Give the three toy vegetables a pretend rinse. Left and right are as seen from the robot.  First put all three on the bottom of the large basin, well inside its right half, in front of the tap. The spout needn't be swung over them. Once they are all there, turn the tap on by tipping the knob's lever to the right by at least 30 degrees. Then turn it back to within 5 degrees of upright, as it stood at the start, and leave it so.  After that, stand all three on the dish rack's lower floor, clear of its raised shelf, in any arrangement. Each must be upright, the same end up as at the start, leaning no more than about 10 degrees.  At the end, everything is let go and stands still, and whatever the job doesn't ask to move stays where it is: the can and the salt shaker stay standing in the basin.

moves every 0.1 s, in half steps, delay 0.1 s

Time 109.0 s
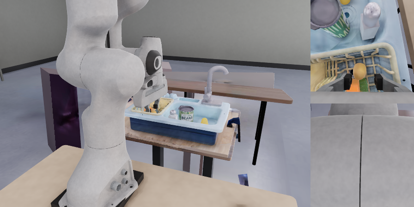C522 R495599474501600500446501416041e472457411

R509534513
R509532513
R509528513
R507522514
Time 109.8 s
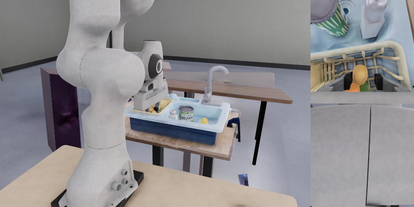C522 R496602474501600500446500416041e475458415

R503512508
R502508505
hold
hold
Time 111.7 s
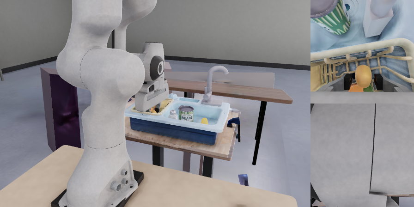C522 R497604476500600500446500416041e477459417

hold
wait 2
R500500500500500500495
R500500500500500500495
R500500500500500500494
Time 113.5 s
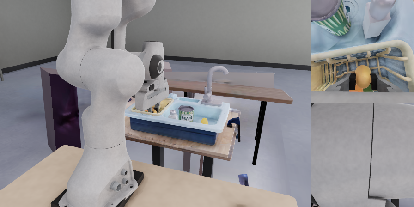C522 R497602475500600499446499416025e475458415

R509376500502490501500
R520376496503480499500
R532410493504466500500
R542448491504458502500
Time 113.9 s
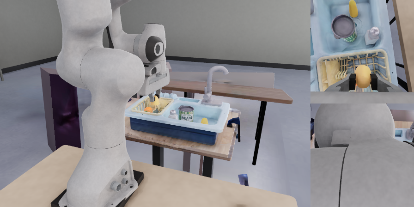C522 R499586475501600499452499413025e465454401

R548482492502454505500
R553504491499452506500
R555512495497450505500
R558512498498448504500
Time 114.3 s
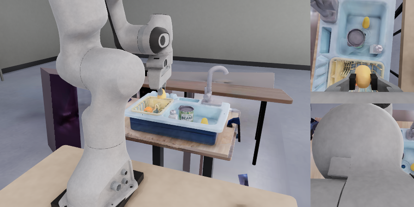C522 R506580473502600501474501403025e462454394

R563514503496446503500
R566514505496446503500
R571516504496446503500
R573516505496446503500
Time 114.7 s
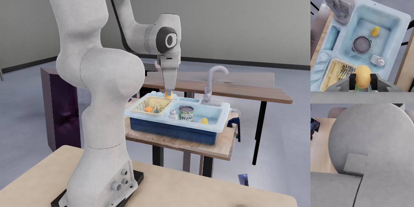C522 R513579471501600502502502400025e464454395

R575516504495446502500
R575516504495448502500
R574516502495448502500
R574516502495446502500
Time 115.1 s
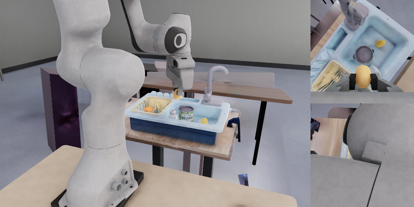C522 R522579470501600502529501404025e468454397

R574516502496446500500
R574516502496446500500
R577518501496446500500
R577518501495446502500
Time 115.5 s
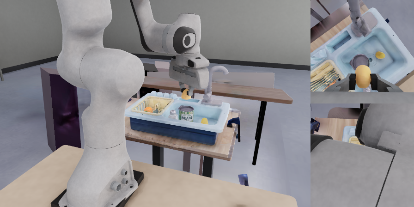C522 R530579469501600502555501416025e471454399

R578518499495446502500
R577518501495448502500
R572518501495452502500
R568520501496454503500
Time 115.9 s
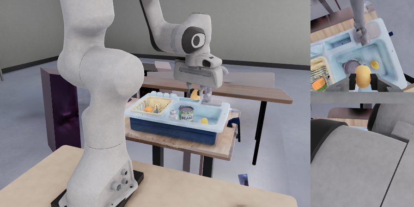C522 R539579468501600502576500434025e475455402

R564530501496456503500
R564538501496458503500
R554564503496468503500
R545588508499476502500
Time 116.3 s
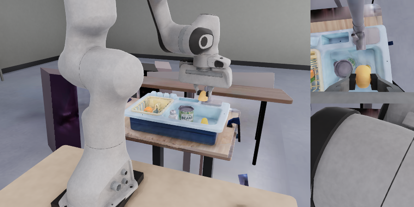C522 R546581466501600500589500454025e479456405

R532578511499486502500
R525584512499494502500
R521578512
R520568514
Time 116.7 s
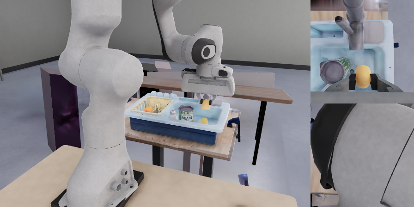C522 R549590466501600499592499461025e484459411

R518564513
R516558514
R516554514
R516548514
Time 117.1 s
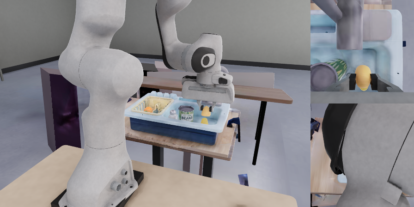C522 R549597465501600499592498461025e488461416

R514542513
R514540513
R514540513
R514540513
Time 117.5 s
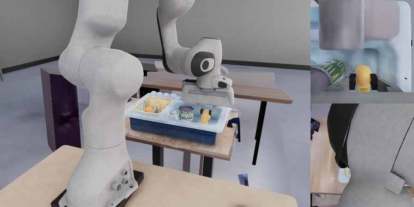C522 R549600466501600499592498461025e490463418

R515540511
R515534511
R515530511
R515524511
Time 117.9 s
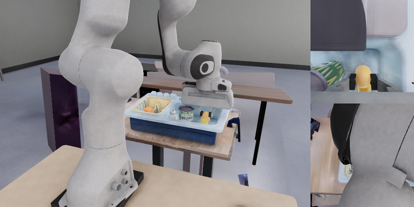C522 R549602466501600498592498461025e492464420

R515522511
R515522511
R513522510
R512520508
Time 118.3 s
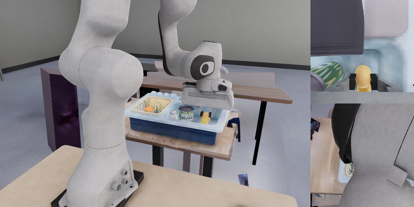C522 R550603466501600499592499461025e492465420

R510518507
R505510504
R501502503
R499496502
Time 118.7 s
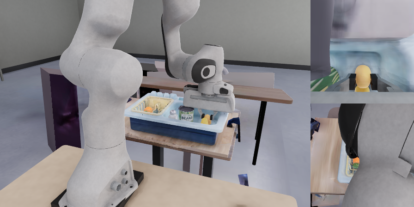C522 R551606467500600500592500461025e495466422

R498492499
R496494498
R496494498
R496494498
R496494498
R496494498
R496494498
R497494496
R497494496
R495496496
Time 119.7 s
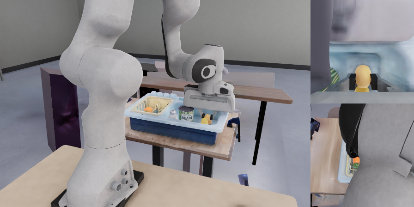C522 R552606468500600500592500461025e495467422

R495498496
R495500496
R497500496
hold
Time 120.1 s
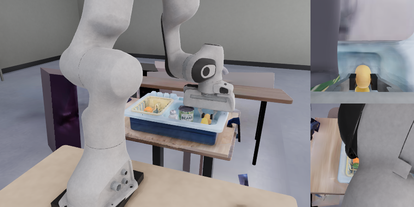C522 R551605467500600500592500461025e495466422

hold
hold
hold
R500500500500500500514
R500500500500500500511
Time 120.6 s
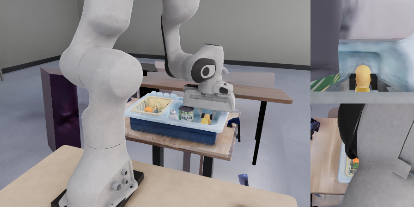C522 R551605467500600500592500461028e494466422

R500500500500500500506
hold
hold
hold
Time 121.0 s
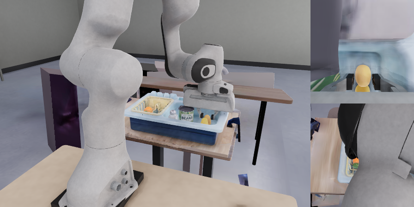C522 R551605467500600500592500461034e494466422

hold
R500480500
R500462500
R500422500
R501388498
R484378501500510500500
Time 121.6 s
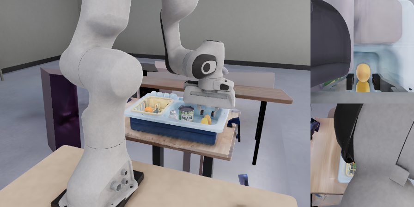C522 R551600468499600500592501461034e491464419

R468382503499522497500
R447422504497536496526
R433462506495546496526
R427496506495550496513
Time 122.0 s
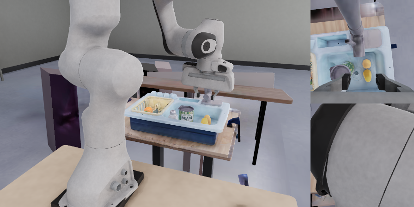C522 R547583469498600502587503450054e482458409

R426512507495552496500
R429514511495554496500
R431510514496554494500
R433506515499556493500
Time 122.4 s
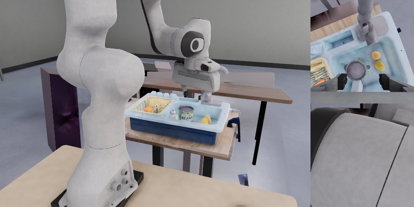C522 R535584471497600500570502429060e477456405

R433502515499556493500
R431502514499556493500
R431502514499554493500
R431502514499554493500
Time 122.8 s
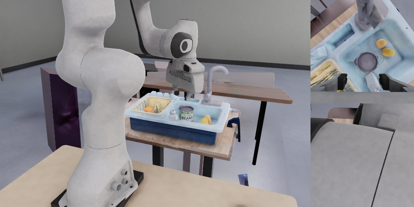C522 R524585473497600500547501412060e474455404

R433502515501554494500
R432502517501556494500
R432502517501556494500
R430502518501556494500
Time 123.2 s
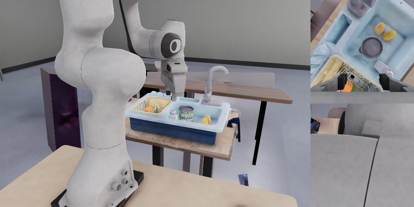C522 R513585475497600499521499402060e470455403

R429504520503556495500
R430504518503556495500
R434504518503552495500
R449502514504542497500
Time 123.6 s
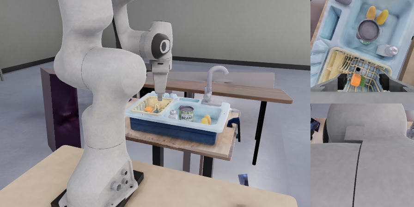C522 R502586477499600498494498400060e467455402

R458500514504536497500
R465500513504532497500
R470500512504528497500
R473500511504524497500
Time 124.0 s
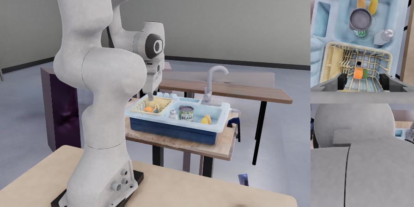C522 R496586479499600498477498403060e466454402

R475500510504520497500
R477500511504520497500
R477500511504520497500
R477500511504520497500
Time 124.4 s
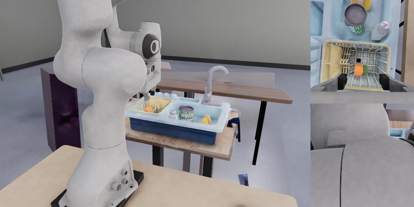C522 R493587479499600498468498405060e465454402

R481500509504516497500
R485500508505510498500
R490498507505508498500
R495498506504506497500
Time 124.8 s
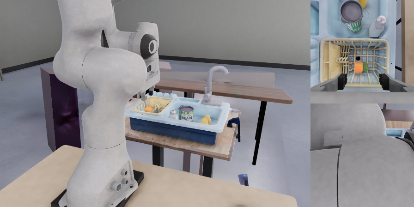C522 R491587480499600498463498407060e465454402

R495498506504504497500
R495498506504504497500
R496500505
R496500503
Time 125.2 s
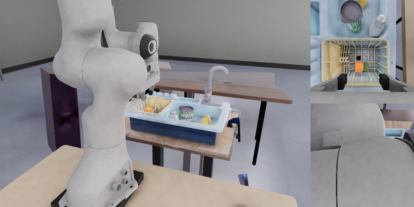C522 R490587480499600499462499408060e464454402

hold
hold
hold
hold
